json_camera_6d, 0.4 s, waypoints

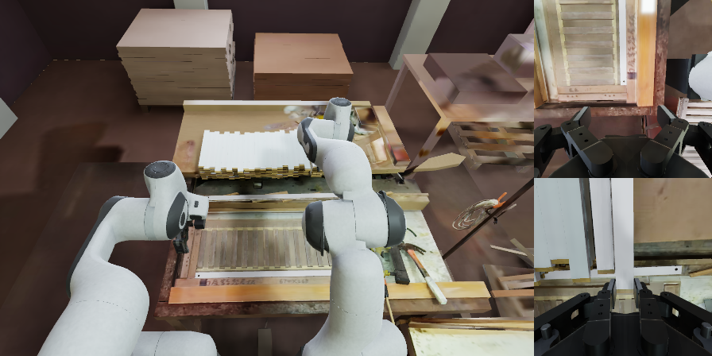R 237 -47 1172, -2 63 77, 100 0 3, 22. L -253 191 882, -3 65 76, 2 76 -65, 85. Camera 1126, 2 -63 -78
{"right": {"position": [0.237, -0.047, 1.172], "rotation": [-0.021, -0.774, 0.632, 1.000, -0.002, 0.032], "gripper": 0.022}, "left": {"position": [-0.253, 0.191, 0.882], "rotation": [0.999, -0.002, 0.036, 0.024, 0.763, -0.646], "gripper": 0.085}}

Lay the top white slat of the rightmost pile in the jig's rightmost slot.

{"right": {"position": [0.279, 0.054, 1.060], "rotation": [-0.020, -0.773, 0.634, 1.000, -0.001, 0.030], "gripper": 0.010}, "left": {"position": [-0.253, 0.191, 0.882], "rotation": [0.999, -0.002, 0.036, 0.024, 0.763, -0.646], "gripper": 0.085}}
